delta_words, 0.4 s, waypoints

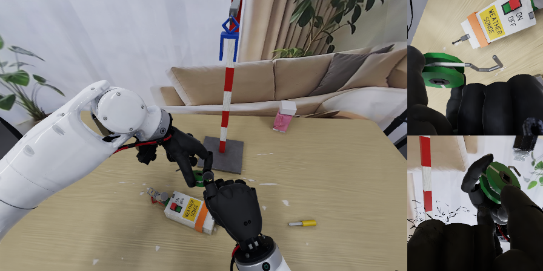R 8 385 204, -74 33 58, -15 76 -63, 27, tips 10 -130 202, 18 -158 193, -4 -128 129, 4 -129 100, 23 -132 101. L -26 409 235, 31 58 -76, 44 62 65, 48, tips -28 127 200, -12 185 193, -21 139 96, -6 135 87, 10 128 81. Camera 621, -1 74 68, 100 1 0

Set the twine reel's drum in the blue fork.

R right 17 up 9 near 17 tipaway 0 open 4t501499500 L tipaway 0 close 48t500500500
